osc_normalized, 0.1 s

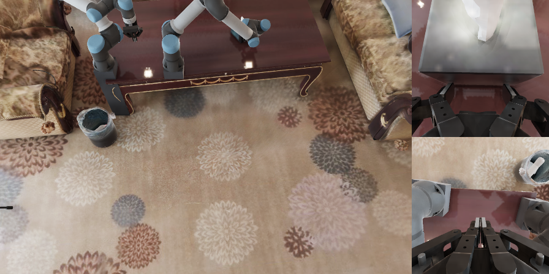R 47 32 896, 0 0 -100, 17 -98 0, 1. L -302 817 551, -42 -29 -86, -56 83 -1, 70. Camera 1570 486 2444, -47 0 -88, 0 100 0

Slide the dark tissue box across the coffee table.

[-0.169, 0.052, 0.013, 0.001, 0.003, 0.077, 0.99, -0.051, -0.029, 0.000, 0.002, -0.001, 0.026, -0.65]
